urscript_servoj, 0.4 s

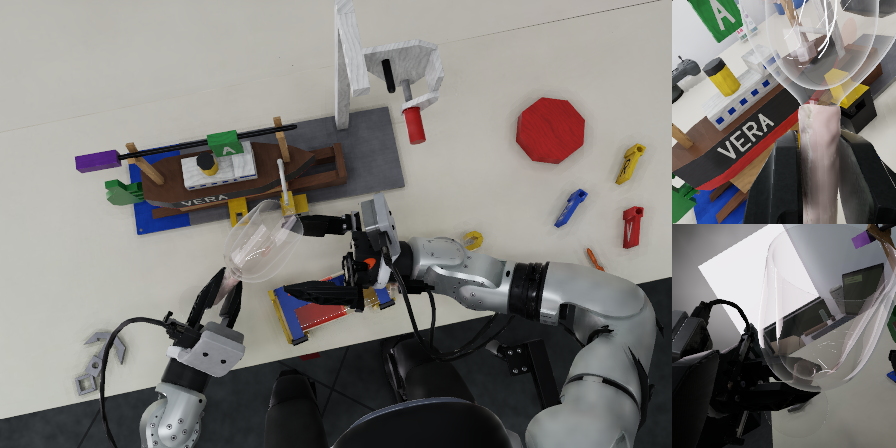R joints -50 -45 74 -7 87 -22 27, 247 66 168, 21 95 22, 87 -8 -49, 80. L joints 25 50 2 -37 -14 -3 -10, 240 147 125, 84 -50 -19, -54 -74 -40, 14. Camera 142 39 844, 19 -4 -98, -19 -98 0
servoj([-0.8758, -0.7903, 1.2924, -0.1235, 1.5172, -0.3845, 0.4789]) # right
rq_move(6) # right
servoj([0.4335, 0.8639, 0.0283, -0.6436, -0.2495, -0.0445, -0.1682]) # left
rq_move(211) # left

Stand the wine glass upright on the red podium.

rq_move(2) # right
servoj([0.4078, 0.8404, -0.0302, -0.6640, -0.2600, -0.0267, -0.1707]) # left
rq_move(255) # left
